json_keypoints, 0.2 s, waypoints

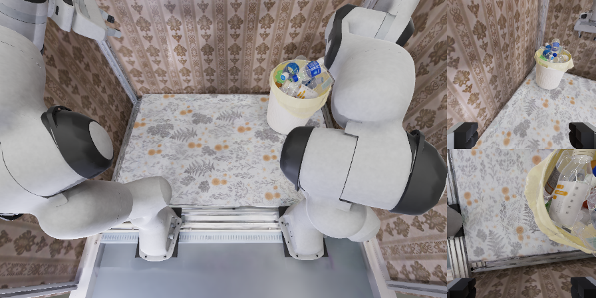R 384 -422 432, -4 -1 -100, 99 -15 -4, 77. L 478 355 600, 34 -66 -66, -89 -46 1, 77. Camera -169 6 952, 49 2 -87, 0 -100 -3
{"right": {"points": [388.2, -421.2, 552.4, 335.9, -415.2, 434.2, 431.7, -429.6, 430.8]}, "left": {"points": [437.2, 434.3, 680.0, 435.3, 332.3, 600.5, 521.2, 377.0, 600.0]}}

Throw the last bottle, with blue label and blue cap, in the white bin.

{"right": {"points": [370.5, -423.9, 543.3, 321.4, -418.5, 423.5, 418.7, -429.5, 423.1]}, "left": {"points": [437.3, 434.3, 679.9, 435.0, 332.0, 600.5, 521.7, 377.2, 599.9]}}
